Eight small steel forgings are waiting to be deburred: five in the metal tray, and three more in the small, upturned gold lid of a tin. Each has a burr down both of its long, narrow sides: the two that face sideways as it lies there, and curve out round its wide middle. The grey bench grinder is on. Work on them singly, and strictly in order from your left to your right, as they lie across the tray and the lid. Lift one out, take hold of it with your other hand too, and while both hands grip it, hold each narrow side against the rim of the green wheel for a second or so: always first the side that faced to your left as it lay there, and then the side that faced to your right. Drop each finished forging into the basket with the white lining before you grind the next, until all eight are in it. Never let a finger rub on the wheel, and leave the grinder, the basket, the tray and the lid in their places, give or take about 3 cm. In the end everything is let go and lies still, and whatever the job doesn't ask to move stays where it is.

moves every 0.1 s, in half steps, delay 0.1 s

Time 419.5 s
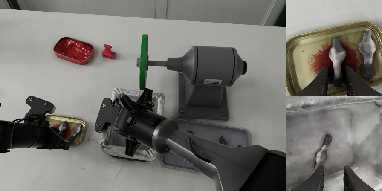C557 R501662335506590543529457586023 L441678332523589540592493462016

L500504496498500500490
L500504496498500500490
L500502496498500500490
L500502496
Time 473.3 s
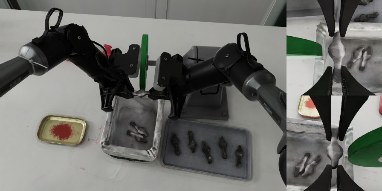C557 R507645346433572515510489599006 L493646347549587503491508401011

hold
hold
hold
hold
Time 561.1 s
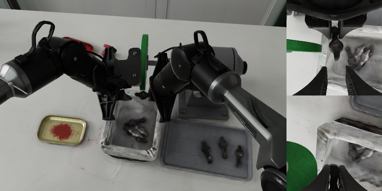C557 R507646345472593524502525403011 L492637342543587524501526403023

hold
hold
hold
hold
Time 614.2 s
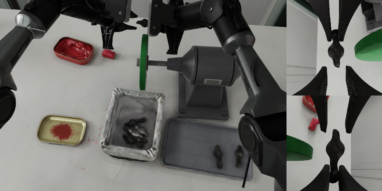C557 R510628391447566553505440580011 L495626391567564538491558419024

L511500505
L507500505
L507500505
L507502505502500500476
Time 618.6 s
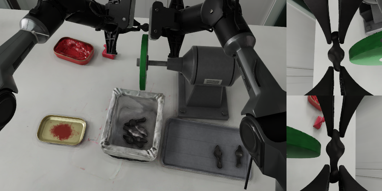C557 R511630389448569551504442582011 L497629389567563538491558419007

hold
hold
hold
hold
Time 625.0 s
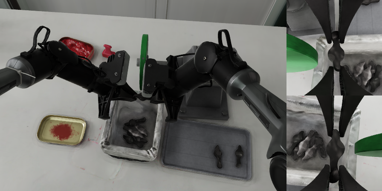C557 R509648345452587516505485599011 L495648346571571505491516402007

hold
hold
hold
hold
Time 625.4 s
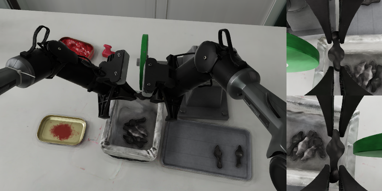C557 R509648345452586516505484599011 L495648346571570505491516402007

hold
hold
hold
hold
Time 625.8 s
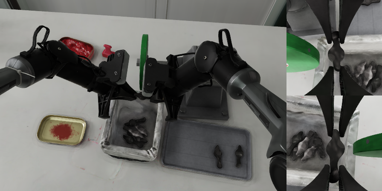C557 R509648345452586516505484599011 L495647346571570505492516402007

hold
hold
hold
hold
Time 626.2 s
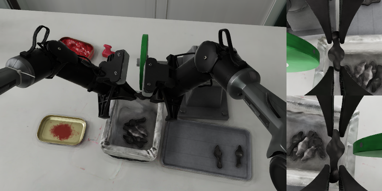C557 R509648345452586516505484599011 L495647346571570505492516402007

hold
hold
hold
hold
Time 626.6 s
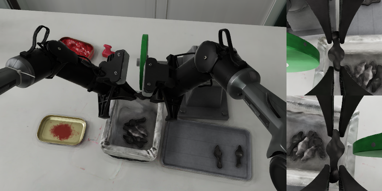C557 R509648345452586516505484599011 L495647346571570505492516402007

hold
hold
hold
hold
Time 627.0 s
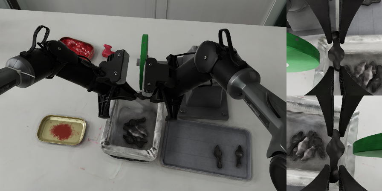C557 R509648345452586516505484599011 L495647346571570505492516402007

hold
hold
hold
hold
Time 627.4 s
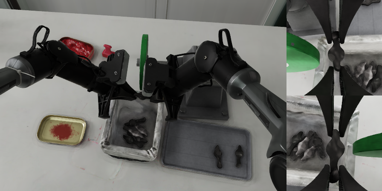C557 R509648345452586516505484599011 L495647346571570505492516402007

hold
hold
hold
hold
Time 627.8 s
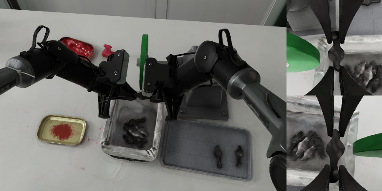C557 R509648345452586516505484599011 L495647346571570505492516402007

hold
hold
hold
hold
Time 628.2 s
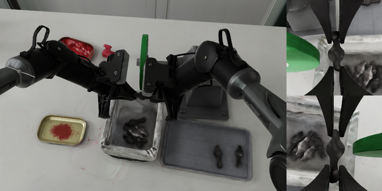C557 R509648345452586516505484599011 L495647346571570505492516402007

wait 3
R499498506 L497498506
R495498515 L493498515
R494496517 L493496515
R495496515 L495498513
R497498508 L499498506
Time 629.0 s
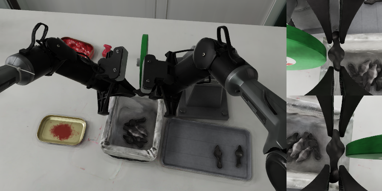C557 R508648348452586517505483598011 L494647349571570507492517402006

R499498506 L500498502
R500498504 L500498502
R500496504 L500496502
R500496504 L500496504
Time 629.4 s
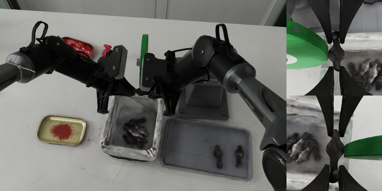C557 R508648348452586515505485599011 L494648349571570505492515401006

R500496504 L500496504
R500496504 L500494504
R500494504 L500496502
R500496504 L500496504
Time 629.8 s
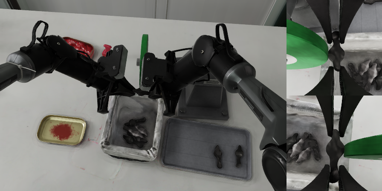C557 R508648348452586515505486599011 L494648349571570505492514401006

R500496504 L500496504
R501496506 L500496504
R501496506 L500496504
R501498506 L500496502
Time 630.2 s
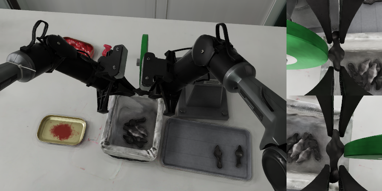C557 R508648348452586515505486599011 L494647349571570504492514401006

R501498506 L500498502
R501498506
R501498506
R501498506
R501498506 L500498504
R499500492 L501500490
R498502478 L500502476
R499504470502500500514 L499506468
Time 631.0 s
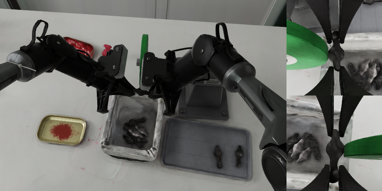C557 R508648348452586515505485599011 L494647349571570504491515401006

R498506462498500500511 L496506462
R505504453494500499507 L498510456
R511504449490500497500 L499510454494502501495
R521492448488500497500 L500508458
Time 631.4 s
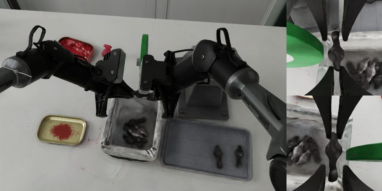C557 R507645346451585520506480598021 L493647347571570508493518402006

R531480449488500497500 L500508462
R555490448485504495500 L501506448491502513495
R577504452479510494500 L501504432489504525495
R580528454473522491500 L494502424488500537495
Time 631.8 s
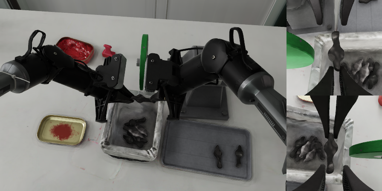C557 R510639342450584522507479598021 L494647343569572507492517402006

R572544452469532489500 L486502425491498545495
R559554450467540489500 L478502442497490547495
R553558450467544489500 L473502454501486548495
R552556454471546489500 L471504471507480546495
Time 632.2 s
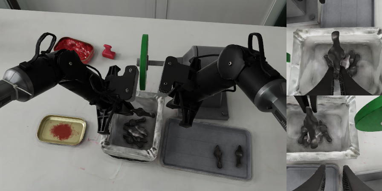C557 R520642338457588521523489597021 L493646334551586507490514402006

R552554454473546489500 L470506481510476543495
R552552454475546489500 L473516495516474539495
R551552453475548491500 L477524506520472536495
R551552451475548491500 L481548510519478526495
